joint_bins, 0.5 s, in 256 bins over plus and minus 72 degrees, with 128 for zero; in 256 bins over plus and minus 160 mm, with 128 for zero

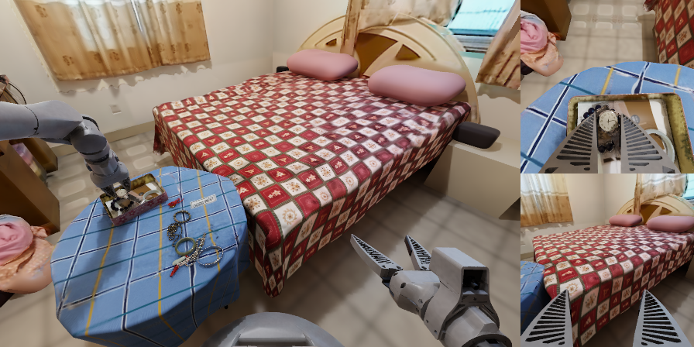R joints -129 4 7 -163 6 -16 6, 338 -250 180, 93 2 -36, 0 -100 -4, 119. L joints -50 51 137 -51 -156 32 34, 639 578 62, 31 27 -91, 67 -75 0, 38. Base. Camera 46 26 613, 79 1 -62, 1 -100 -1

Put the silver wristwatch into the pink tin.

128 128 128 128 128 128 128 252 130 127 128 130 128 127 127 108 128 128 128
